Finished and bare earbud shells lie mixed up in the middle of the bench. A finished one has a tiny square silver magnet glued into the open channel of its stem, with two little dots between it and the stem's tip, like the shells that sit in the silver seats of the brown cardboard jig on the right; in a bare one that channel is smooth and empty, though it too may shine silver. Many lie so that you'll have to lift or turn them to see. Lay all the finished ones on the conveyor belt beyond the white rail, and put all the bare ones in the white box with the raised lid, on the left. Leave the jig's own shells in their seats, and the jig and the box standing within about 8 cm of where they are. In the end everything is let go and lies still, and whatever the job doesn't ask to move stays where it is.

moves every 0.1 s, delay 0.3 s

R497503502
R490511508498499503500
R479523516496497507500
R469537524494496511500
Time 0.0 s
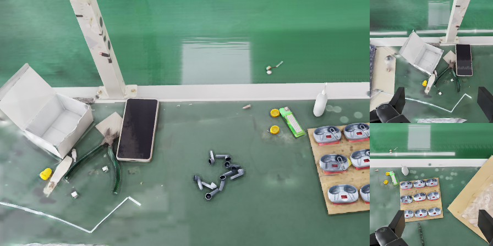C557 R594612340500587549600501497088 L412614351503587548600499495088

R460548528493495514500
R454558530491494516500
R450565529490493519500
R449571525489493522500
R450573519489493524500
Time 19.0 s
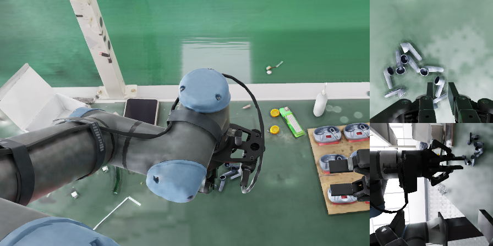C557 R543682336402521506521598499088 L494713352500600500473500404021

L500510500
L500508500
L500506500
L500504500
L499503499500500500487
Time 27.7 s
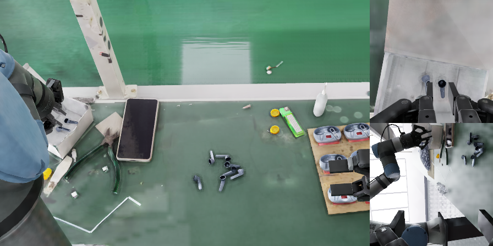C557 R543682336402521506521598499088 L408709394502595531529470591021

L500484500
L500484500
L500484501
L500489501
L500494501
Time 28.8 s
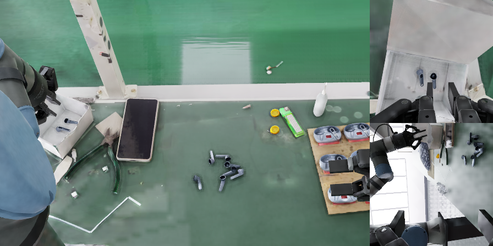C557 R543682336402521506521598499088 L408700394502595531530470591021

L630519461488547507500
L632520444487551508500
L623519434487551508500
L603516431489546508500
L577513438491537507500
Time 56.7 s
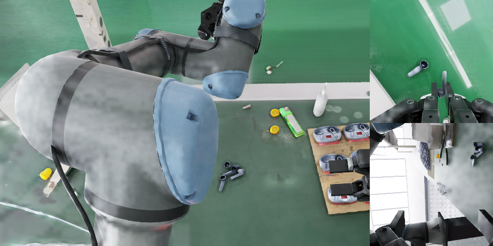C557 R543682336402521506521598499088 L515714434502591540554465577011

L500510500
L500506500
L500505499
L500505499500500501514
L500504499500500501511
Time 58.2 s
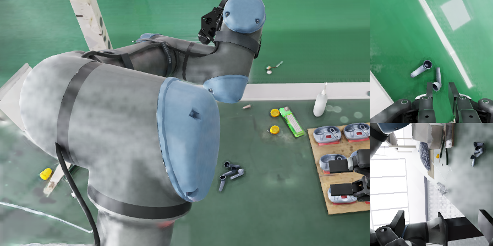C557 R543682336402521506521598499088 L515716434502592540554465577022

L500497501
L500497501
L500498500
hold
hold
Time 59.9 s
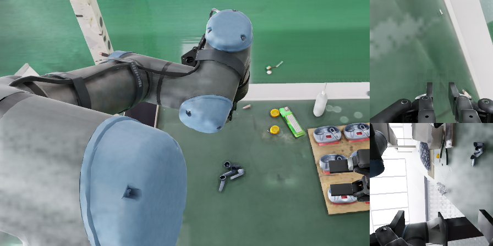C557 R543682336402521506521598499088 L504711388500599513541488591022

L499500492
hold
hold
hold
hold
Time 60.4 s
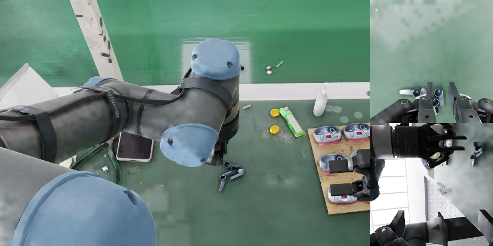C557 R543682336402521506521598499088 L499711365500600500534500594022

L501507500
L501512500
L501512500
L500512499
L500513499
L500511499
L500508499
L500507499
L503507498
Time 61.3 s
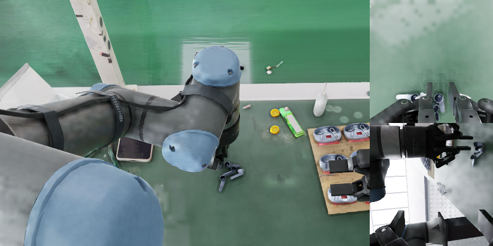C557 R543682336402521506521598499088 L499716365500600500534500594022

L506505497
L509503496
L509502497
L507502498
L504501499
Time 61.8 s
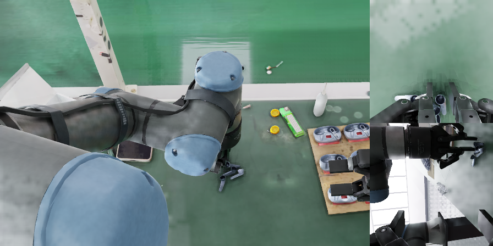C557 R543682336402521506521598499088 L500718364500600500534500594022

L502501499
L501501499500500500486
L501502500500500500486
L500501500500500500478
L500501500499500500488
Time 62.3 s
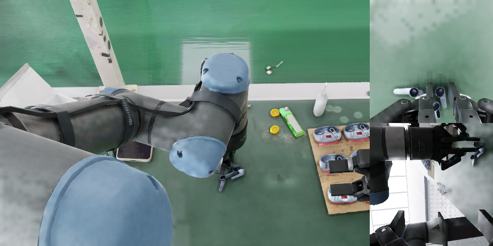C557 R543682336402521506521598499088 L503718364500600500534500594022

L500499499499500500488
L500498500499500500488
L500493500
L500488501
L500484501
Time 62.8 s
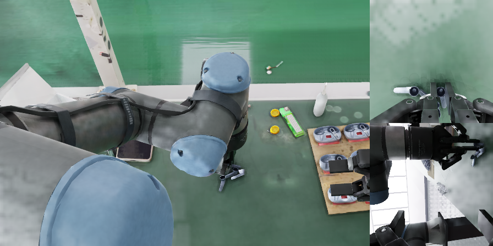C557 R543682336402521506521598499088 L503718363500600500534501594013

L500483501
L500488501
L500494501
hold
hold
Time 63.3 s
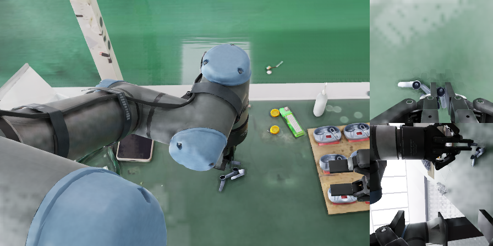C557 R543682336402521506521598499088 L503713363500600499534501594013

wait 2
L504496500501501497490
L516487499504504490490
L531471497507508481490
L545454495511513473490
L552438491515517468490
L553427486519520466490
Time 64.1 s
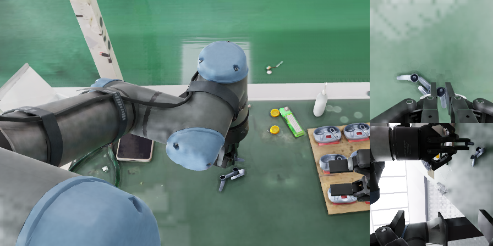C557 R543682336402521506521598499088 L506710363507600502536496593013

L548421481521520467490
L540423477521520471490
L529436477518516478490
L517458482512511486490
L507482491505505494490
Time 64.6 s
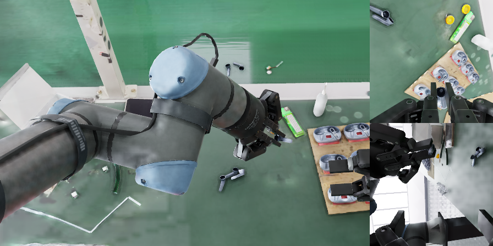C557 R543682336402521506521598499088 L528680358556581516547453574013

L501496497
hold
hold
hold
L499502508501500501490
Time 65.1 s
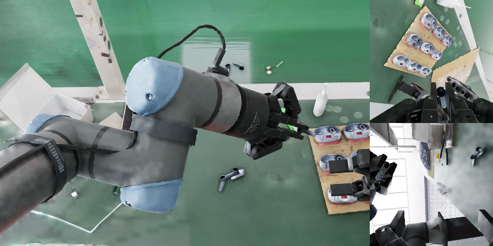C557 R543682336402521506521598499088 L534666352571568517547436561013

L496508529503499506490
L491518559506499512490
L484529588509499518490
L477540608510500523490
L470550621511500527490
L464558624510501530490
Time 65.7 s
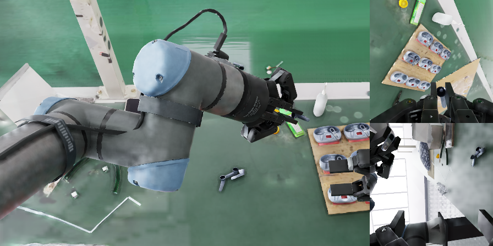C557 R543682336402521506521598499088 L532669365565573522552437558013

L459563620509502531490
L455564610507503531490
L456562595506503529490
L460555577504503525490
L468544556502502519490
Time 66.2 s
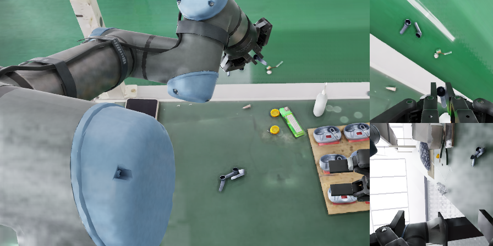C557 R543682336402521506521598499088 L519692419530589535576455547013

L479529534501501512490
L491515514500501506490
L498506503
L500502499
L500503499
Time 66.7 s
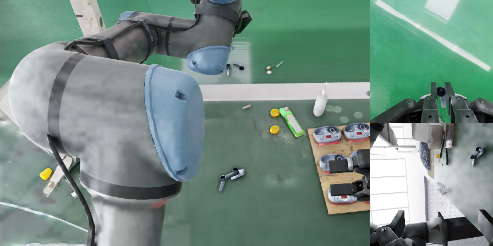C557 R543682336402521506521598499088 L506711448503591541588479542013

L500502499
hold
hold
L501507499
L501512499
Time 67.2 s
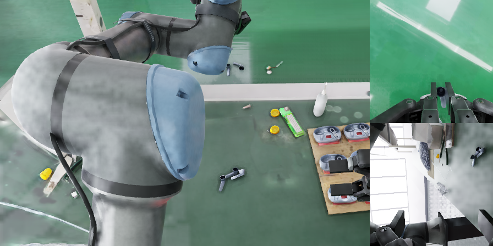C557 R543682336402521506521598499088 L505712448502591541589480541013

L500515500
L499513500
L499513500
L499512500
L500509500
L500506500
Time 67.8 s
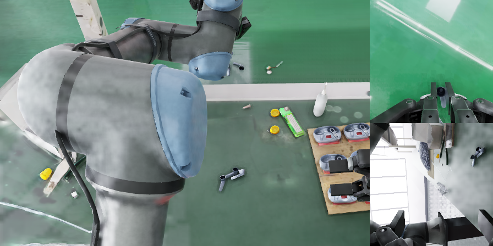C557 R543682336402521506521598499088 L506717448502591540589480541013

L499504500
L499503500500499500514
L499502500500499500509
L500500500500500500509
hold
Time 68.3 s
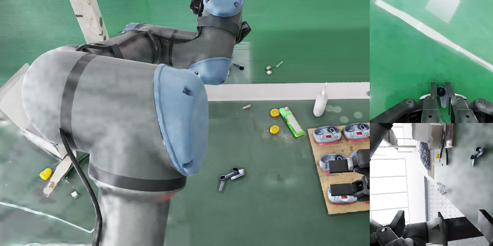C557 R543682336402521506521598499088 L506720448502591540589480541013

L500494500
L500489500
L500484500
L500483501
L500482501
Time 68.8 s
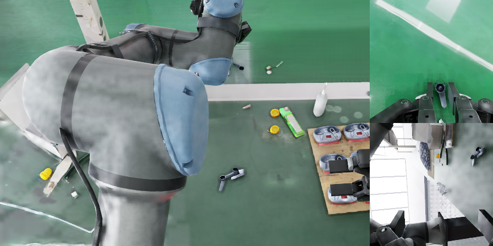C557 R543682336402521506521598499088 L505720448502592540589480541021

L500482501
L500487501
L500492501
L500497501
L500497500
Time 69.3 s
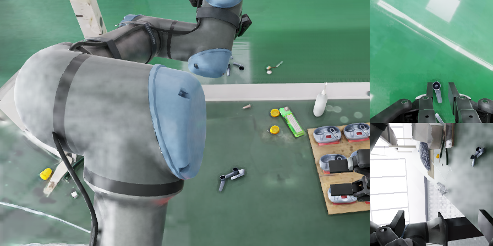C557 R543682336402521506521598499088 L505714448502592540589480541021

L500498500
L500498500
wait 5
L501499492499501500500
L503498469495506502500
L504496436490512504500
L505495404485519506500
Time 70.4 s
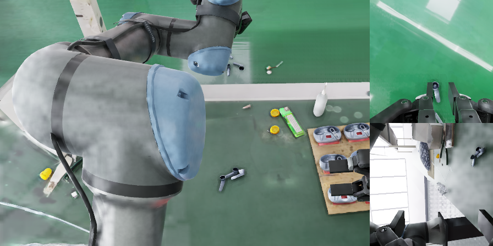C557 R543682336402521506521598499088 L505712448502591540589480541021

L503495380483523506500
L499496366481525506500
L494498362482525505500
L490500372483522504500
L490502394486518502500
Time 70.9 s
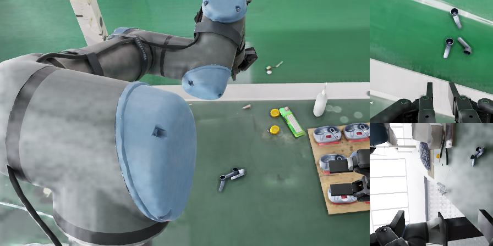C557 R543682336402521506521598499088 L505711411502598522597493522021

L493502430491512501500
L497502468496506500500
L500501492
hold
hold
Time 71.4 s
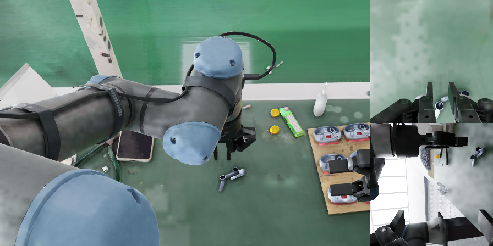C557 R543682336402521506521598499088 L500711365500600500600500494021

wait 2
L500507500
L500513499
L500511499
L500511499
L500512500
L500513500
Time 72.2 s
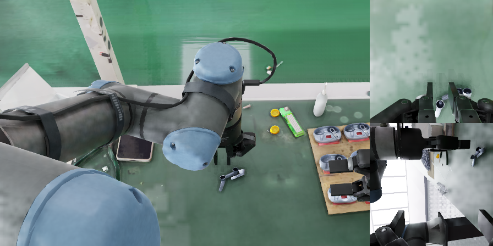C557 R543682336402521506521598499088 L500713364500600500600500493021

L500510499
L500505495
L499503491
L499501489
L500500490
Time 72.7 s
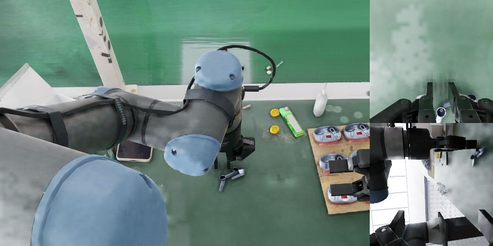C557 R543682336402521506521598499088 L500718364500600500600500493021

L500500489
L500500489
L500500489
L500500491
L500500493
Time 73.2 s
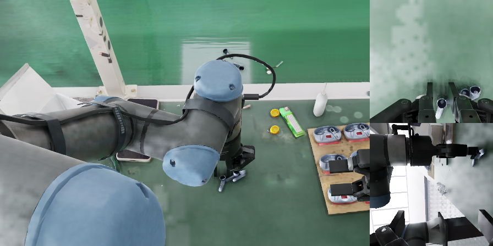C557 R543682336402521506521598499088 L499719359500600500600500493021

L500499496
L501499497
L500499498500500500487
L500500498500500500487
L500500499500500500479
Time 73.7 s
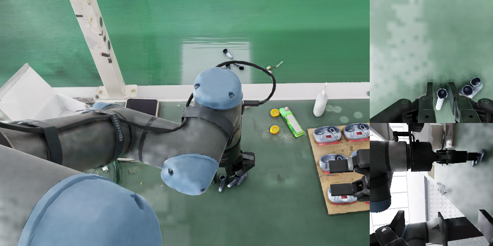C557 R543682336402521506521598499088 L499719356500600500600500493021

L500499500500500500488
L500498500500500500488
L500497500500500500488
L500492500
L500488500
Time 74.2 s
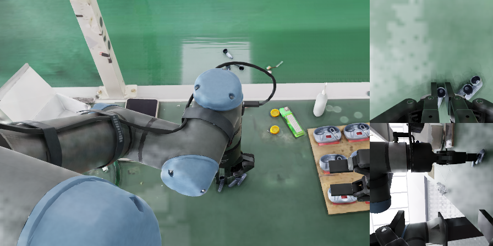C557 R543682336402521506521598499088 L499719355500600499600500493012

L500484501
L500483501
L500488501
L500494501
hold
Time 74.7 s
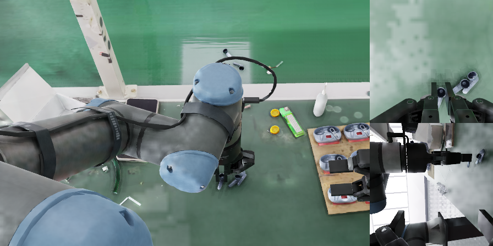C557 R543682336402521506521598499088 L499715355500600499600500493012

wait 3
L503499500501498499490
L512495501502493493490
L524487503503487485490
L536477504504481477490
L543467506503477472490
L548456504502476468490
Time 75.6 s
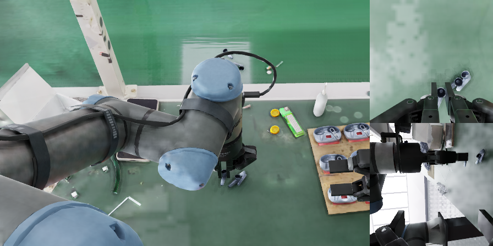C557 R543682336402521506521598499088 L502711356505600501600495498012

L548446503500477465490
L545437498499479463490
L539434495497483464490
L531435490496487468490
L524442488495492473490
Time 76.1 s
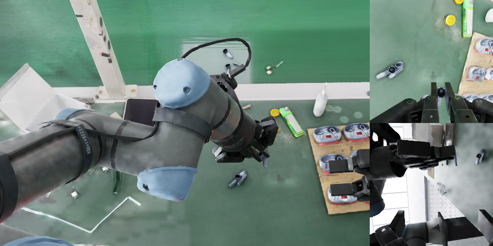C557 R543682336402521506521598499088 L522693357548587512582451530012

L516454487495494479490
L509471490497497487490
L504487495499499494490
L501496498
hold
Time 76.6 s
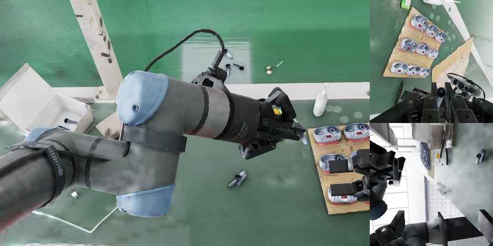C557 R543682336402521506521598499088 L534668353578560517547425546012

hold
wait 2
L493504507500498502490
L472513528503495507490
L439526556506490514490
L403538577508487522490
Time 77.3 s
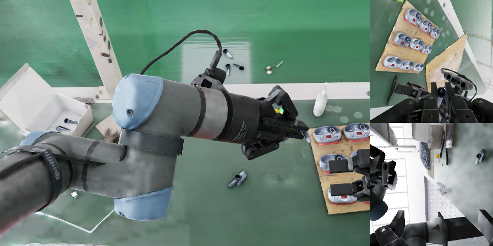C557 R543682336402521506521598499088 L534666352580557517545424547012

L371546583507485528490
L408531554504490520490
L393532546502490522490
L372535537499490526490
L384530532499491523490
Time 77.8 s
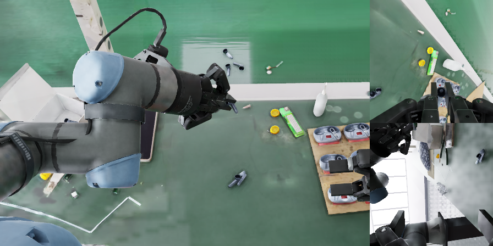C557 R543682336402521506521598499088 L499679379558574535557433548012

L386527516496493521490
L382525504493494521490
L394522503494495518490
L413516494493496515490
L428513490493497512490
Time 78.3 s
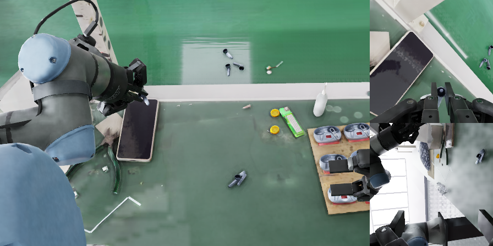C557 R543682336402521506521598499088 L451692394525588540569455556012

L426513488492497512490
L467506493496499505490
L492502498
hold
hold
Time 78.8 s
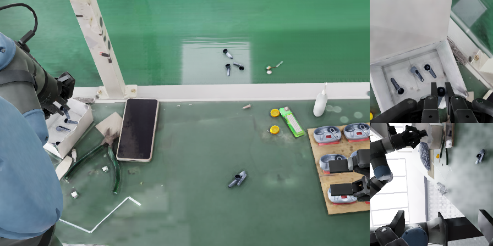C557 R543682336402521506521598499088 L413699392502595531574477564012

hold
L501506500
L502511500
L502515500
L501515500
L501516500
L501516500
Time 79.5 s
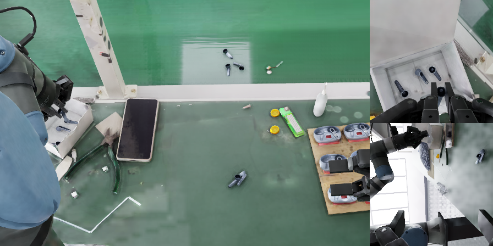C557 R543682336402521506521598499088 L412701392502595531574478564012

L501516500
L500516500
L500512500
L500507500
L500502500500500500514
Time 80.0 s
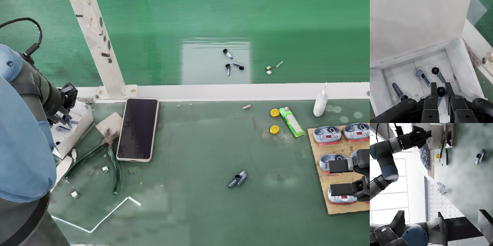C557 R543682336402521506521598499088 L412708392502595531574478564012

L500502500500500500510
L500501500500500500510
L500500500
L500493499
L500488499
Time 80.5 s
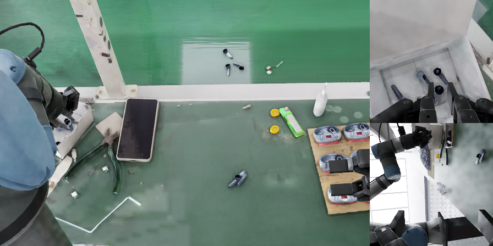C557 R543682336402521506521598499088 L412711392502595531574478564021

L500482500
L499482501
L499482501
L499483501
L500482501
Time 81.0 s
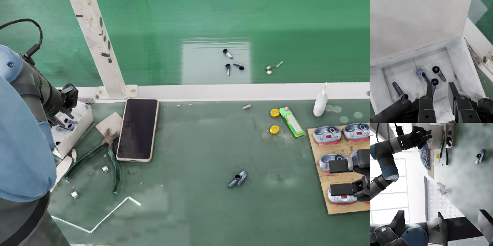C557 R543682336402521506521598499088 L412707392502595530574478564021

L500482501
L500488501
L499494501
hold
hold
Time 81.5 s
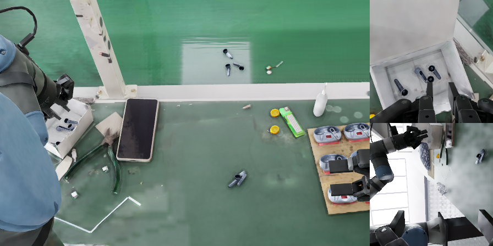C557 R543682336402521506521598499088 L412700392502595530574478564021

L507500501500503501500
L527503500498512502500
L556507498496524504500
L583511492493537506500
L603514484492546508500
L615515473491553509500
L620516461492557509500
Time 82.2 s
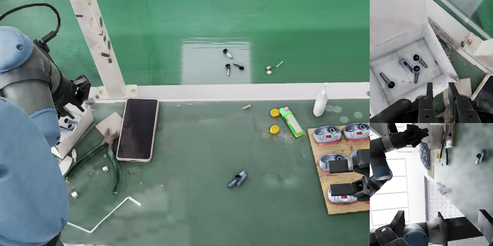C557 R543682336402521506521598499088 L425701391504596527585482550021

L617515450492559509500
L607514442492558508500
L593512440492553508500
L575510443494546506500
L556508453496536505500
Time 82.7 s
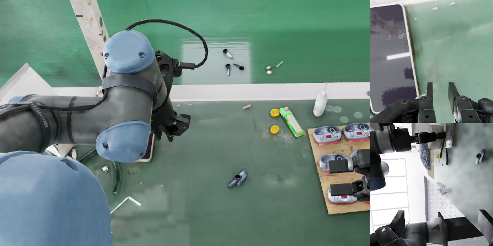C557 R543682336402521506521598499088 L475707374506599510595497470021

L534505469497523503500
L515503485498510502500
L503501496
hold
hold
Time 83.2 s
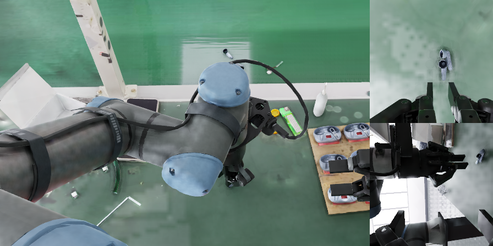C557 R543682336402521506521598499088 L502711352500600500563500422021

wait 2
L500506500
L500512500
L500511500
L500511499
L500511500
L500513500
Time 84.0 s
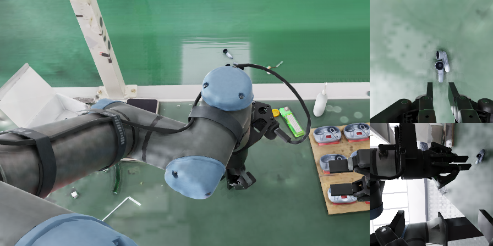C557 R543682336402521506521598499088 L502713352500600500562500421021

L500510500
L502505501
L505503504
L507501506
L507501506
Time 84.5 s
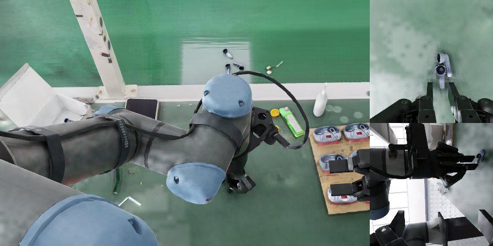C557 R543682336402521506521598499088 L502718352500600500562500421021

L507501505
L508501506
L508501506
L508501506
L505500503
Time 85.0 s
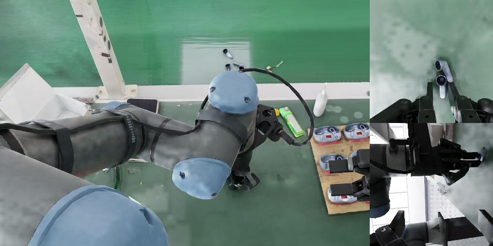C557 R543682336402521506521598499088 L505718354500600500562500421021

L503500502
L502500501
L502500501500500500487
L502501500500500500487
L501500500500500500479
